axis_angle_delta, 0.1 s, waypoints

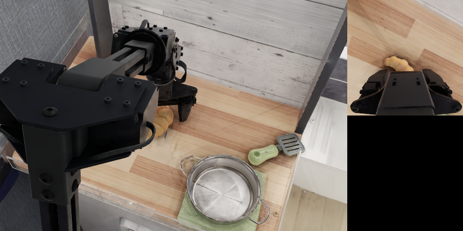R 331 53 19, 1 0 -100, 45 -89 0, 50. Camera -10 -105 590, 51 21 -84, 38 -93 0

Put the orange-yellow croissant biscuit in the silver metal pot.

position: -0.2 0.0 -0.5; rotation: -0.12 0.56 0.82 0.9; gripper: 0.0
